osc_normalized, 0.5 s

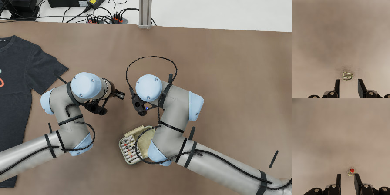R 551 -115 57, 31 -24 -92, 88 44 18, 24. L 582 101 39, 34 -14 -93, 36 93 -1, 32. Camera 211 -28 844, 40 -1 -92, 3 -100 3

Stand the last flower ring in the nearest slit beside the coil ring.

[0.052, -0.021, -0.038, -0.080, 0.060, 0.097, 0.43, 0.002, -0.001, -0.005, 0.002, -0.003, -0.014, 0.29]
